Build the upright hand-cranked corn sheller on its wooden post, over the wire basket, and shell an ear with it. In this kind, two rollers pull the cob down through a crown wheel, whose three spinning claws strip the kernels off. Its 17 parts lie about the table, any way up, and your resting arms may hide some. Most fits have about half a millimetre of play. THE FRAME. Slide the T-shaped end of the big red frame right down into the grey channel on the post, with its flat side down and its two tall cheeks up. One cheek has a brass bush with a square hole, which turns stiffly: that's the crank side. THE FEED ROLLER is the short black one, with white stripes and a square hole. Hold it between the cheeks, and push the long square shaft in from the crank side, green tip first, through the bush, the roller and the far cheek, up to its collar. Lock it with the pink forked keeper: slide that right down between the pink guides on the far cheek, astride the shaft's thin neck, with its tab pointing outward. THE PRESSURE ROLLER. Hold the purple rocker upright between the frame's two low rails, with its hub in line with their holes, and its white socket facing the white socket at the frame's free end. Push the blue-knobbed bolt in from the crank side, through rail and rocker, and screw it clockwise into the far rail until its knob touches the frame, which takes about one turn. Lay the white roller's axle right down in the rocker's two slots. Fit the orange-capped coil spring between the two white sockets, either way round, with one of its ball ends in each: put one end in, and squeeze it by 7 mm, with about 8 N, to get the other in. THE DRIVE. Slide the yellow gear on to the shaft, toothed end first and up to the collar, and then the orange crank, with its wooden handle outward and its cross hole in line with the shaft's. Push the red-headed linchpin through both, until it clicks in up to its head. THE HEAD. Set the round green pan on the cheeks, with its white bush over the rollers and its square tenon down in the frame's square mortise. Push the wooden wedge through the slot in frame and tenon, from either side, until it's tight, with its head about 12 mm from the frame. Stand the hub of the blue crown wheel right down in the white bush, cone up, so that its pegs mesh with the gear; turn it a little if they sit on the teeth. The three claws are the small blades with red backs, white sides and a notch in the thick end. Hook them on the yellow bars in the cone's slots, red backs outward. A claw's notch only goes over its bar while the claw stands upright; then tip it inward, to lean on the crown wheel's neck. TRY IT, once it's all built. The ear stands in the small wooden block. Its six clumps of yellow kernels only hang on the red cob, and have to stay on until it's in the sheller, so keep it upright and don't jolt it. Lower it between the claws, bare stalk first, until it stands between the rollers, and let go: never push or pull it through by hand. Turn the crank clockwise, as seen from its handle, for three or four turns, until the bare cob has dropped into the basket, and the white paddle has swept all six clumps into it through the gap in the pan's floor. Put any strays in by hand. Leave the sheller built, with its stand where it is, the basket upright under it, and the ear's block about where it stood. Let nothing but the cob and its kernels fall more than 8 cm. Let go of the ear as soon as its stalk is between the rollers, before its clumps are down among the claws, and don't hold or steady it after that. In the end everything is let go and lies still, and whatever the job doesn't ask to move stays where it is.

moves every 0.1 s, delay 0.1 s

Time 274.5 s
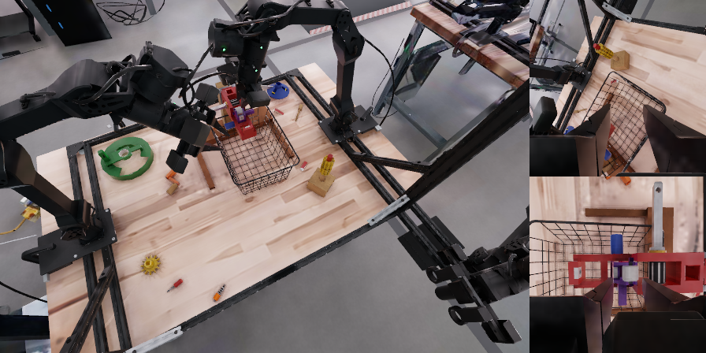C560 R484628388473596497457490590025 L478609337568572513455555430029

L506501463509518502500
L504502463509518503500
L503500464509519502500
L502500463509519501500
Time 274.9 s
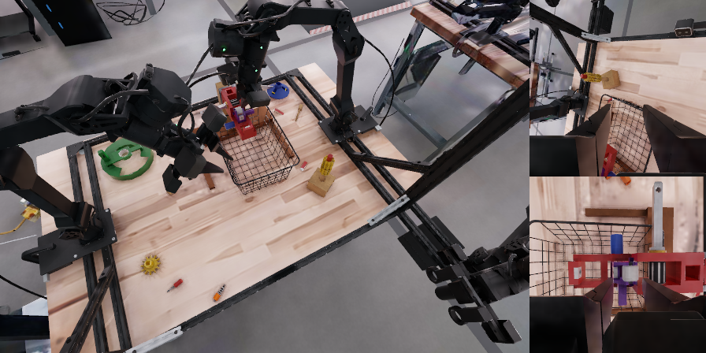C560 R484628388473596497457490590025 L480609322568573504438561451029

L502500463509518501500
L500500464509518501500
L498500464509518501500
L497500464509518500500
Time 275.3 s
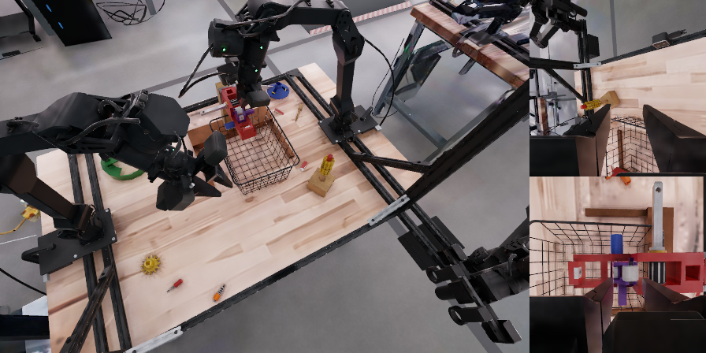C560 R484628388473596497457490590025 L481609308567574496427564476029

L496501463509519500500
L495502463509519500500
L494501464509519500500
L493502465509518500500
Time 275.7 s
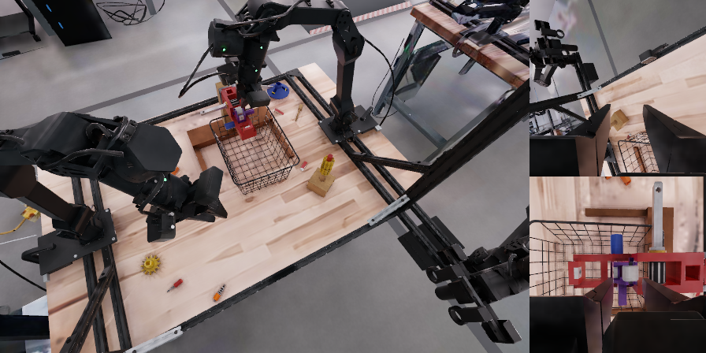C560 R484628388473596497457490590025 L480609295565575488425566501029

L492502464510518500500
L493510465509518501500
L495516467509517503500
L497513480506511503500
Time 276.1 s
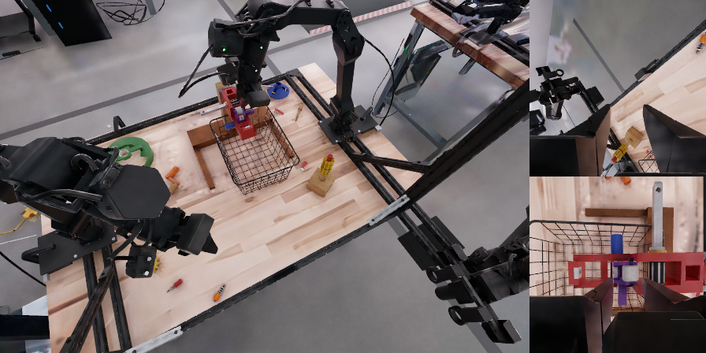C560 R484628388473596497457490590025 L477611279560577481429563531029

L499519485505507504500
L501527485506507506500
L502534483507508508500
L502536488506506509500
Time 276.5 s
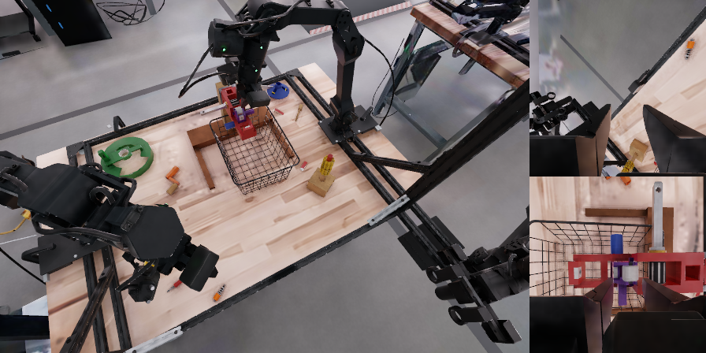C560 R484628388473596497457490590025 L476618273554582480429557542029

L503536493504503509500
L504539496504501510500
L502526497503501507500
L501526499503500507500
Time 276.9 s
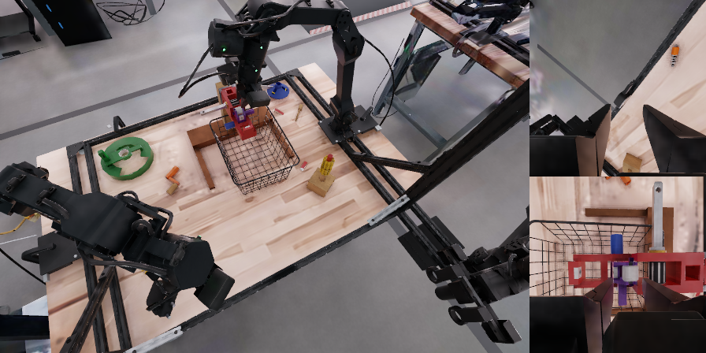C560 R484628388473596497457490590025 L477632269542589483426545550029

L501531500503500508500
L500539500504500510500
L500527500503500507500
L499526500503500507500
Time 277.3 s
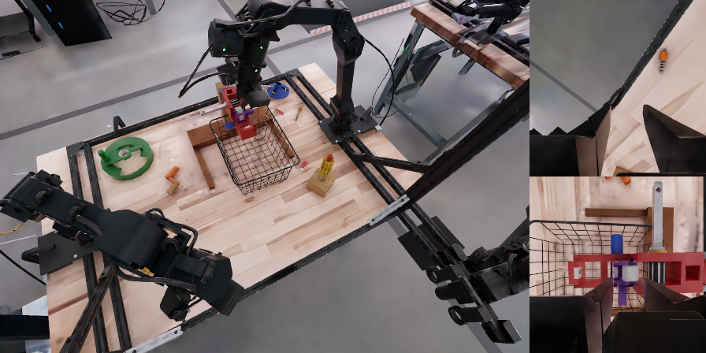C560 R484628388473596497457490590025 L478644269532594487422534552029

L498532501503500508500
L497539502504500510500
L497527500503500507500
L496525502503500507500
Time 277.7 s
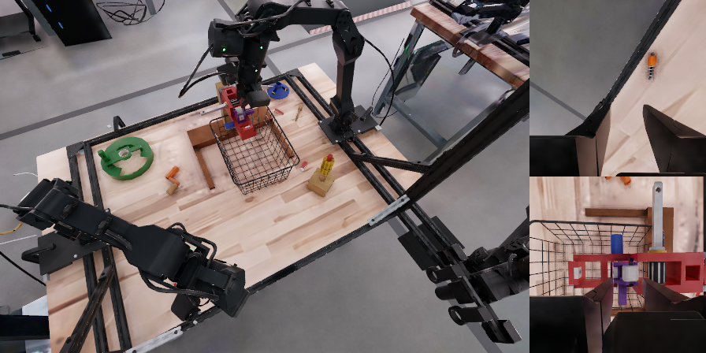C560 R484628388473596497457490590025 L477658269521597492418522553029

L494531502503500509500
L493536503504500510500
L495527503503500507500
L496521501502500505500
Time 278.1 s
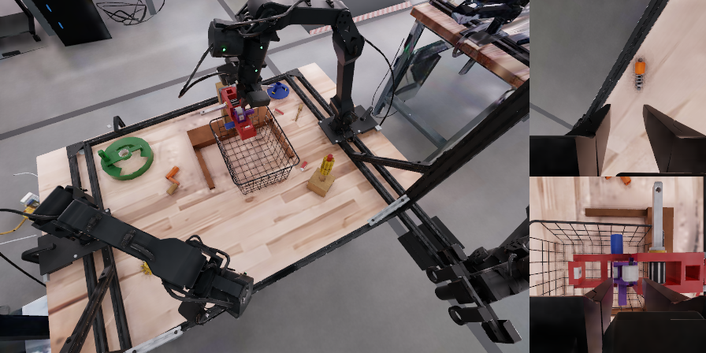C560 R484628388473596497457490590025 L475669270510599496417510554029

L496519501502500504500
L495519502502500505500
L496515502501500504500
L497512500
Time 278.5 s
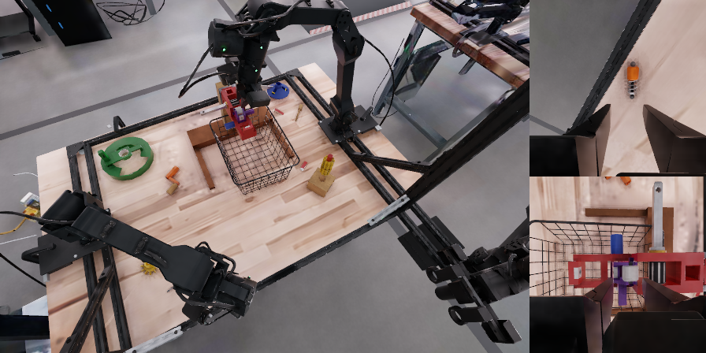C560 R484628388473596497457490590025 L473675271505600499416505554029

L498509501501500502500
L499508501
L499506500
L498506500500500501500
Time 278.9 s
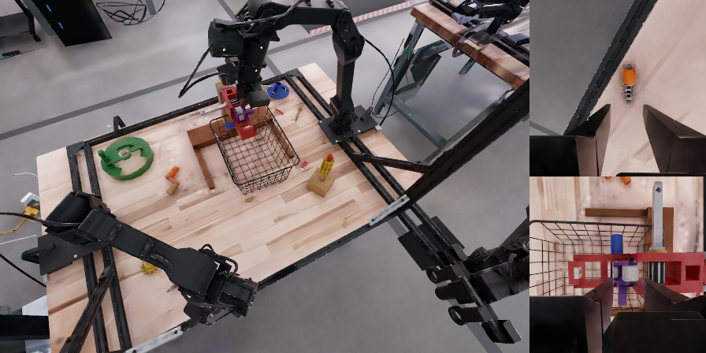C560 R484628388473596497457490590025 L472679271502600500416502554029

L498506500
L499506501501500502500
L499506500
L499503500
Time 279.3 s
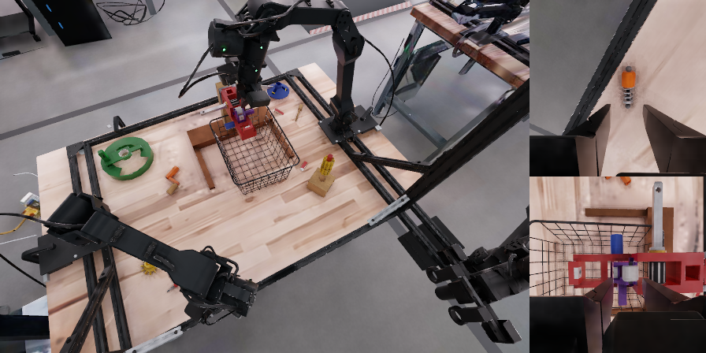C560 R484628388473596497457490590025 L472681271501600500416501554029

hold
hold
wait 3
L500509500
L500525500499498500500
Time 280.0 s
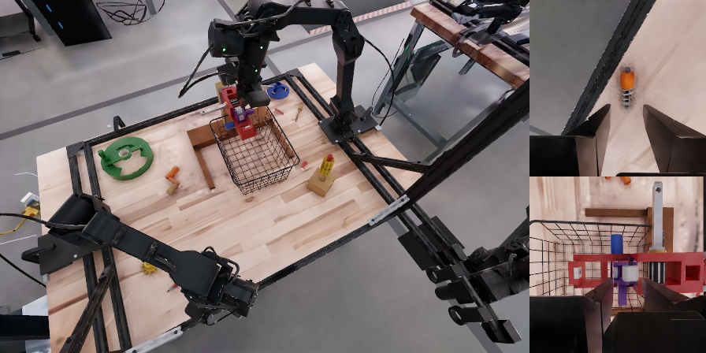C560 R484628388473596497457490590025 L472682271500600500416500554029

L498530500
L498518500
L500503499
hold
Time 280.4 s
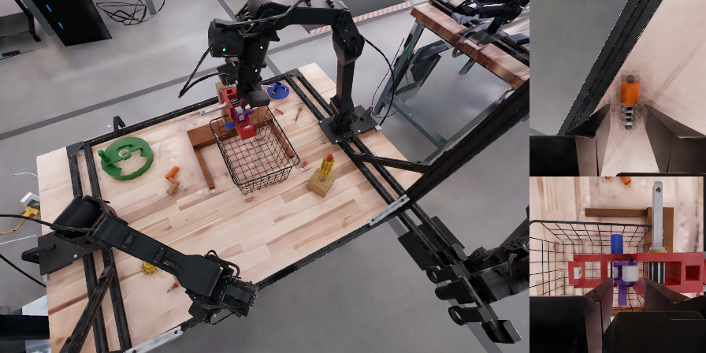C560 R484628388473596497457490590025 L472691271500600500415500553029

hold
hold
hold
hold
L500500501500499501471
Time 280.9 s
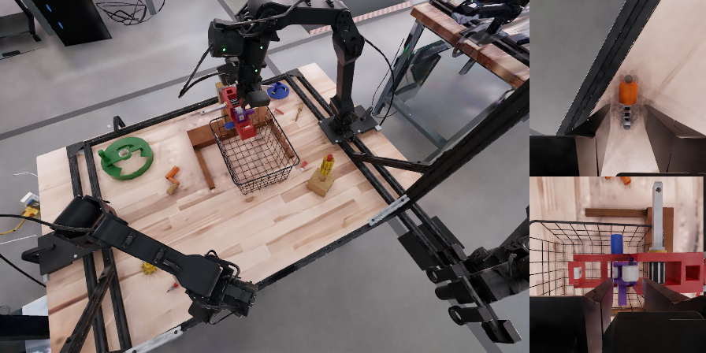C560 R484628388473596497457490590025 L471690271500600500415500553029

L501500500500499501471
L500500500500500500483
L500501500500500500489
L500500501500500500489
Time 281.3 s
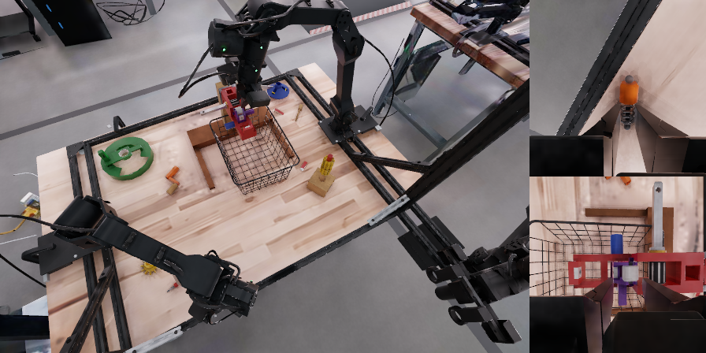C560 R484628388473596497457490590025 L471690271500600500415500553012

L500500499500500500489
hold
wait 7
R501501496500499500500
R503502488499496502500
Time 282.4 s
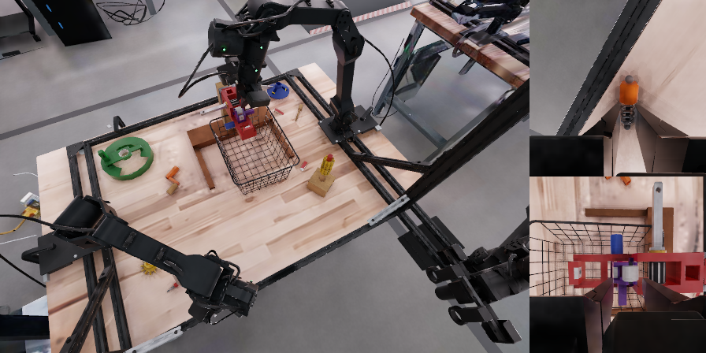C560 R484628387473596497457490590025 L471690271500600500415500553012

R507503475497492505500
R511503465495489509500
R516506458493487510500
R522509453491485510500
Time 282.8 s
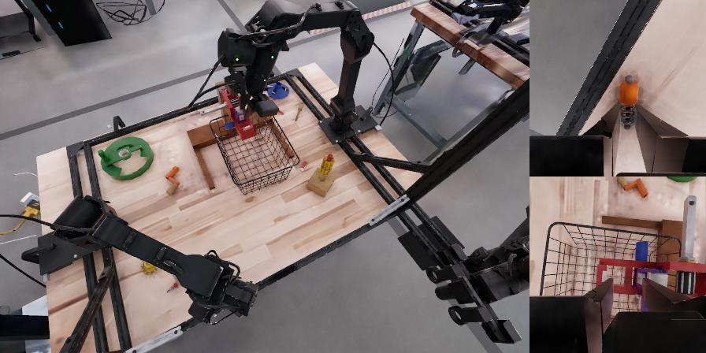C560 R486629379467594491449490586025 L471690271500600500415500553012

R528509453490484511500
R533511455490483511500
R535511459490483510500
R534510465490485508500
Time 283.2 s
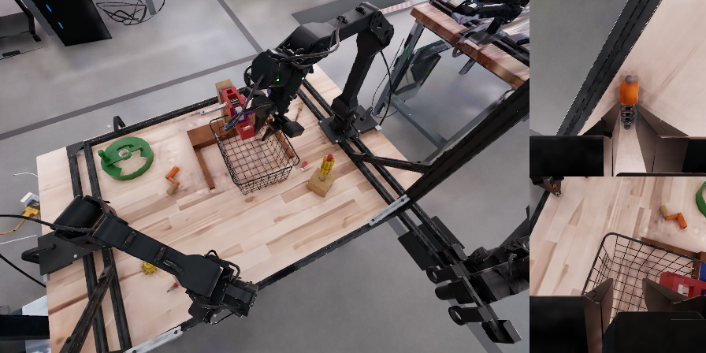C560 R499633359457585468431492572025 L471690271500600500415500553012

R531509473492488507500
R525507481493491505500
R516505489496494503500
R507502496498497501500
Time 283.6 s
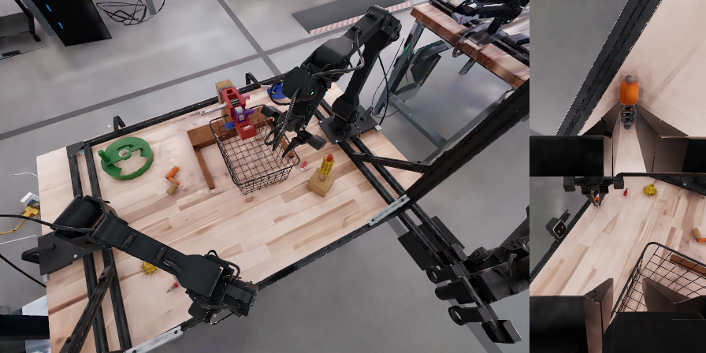C560 R510637349457577453421493561025 L471690271500600500415500553012

hold
hold
hold
hold
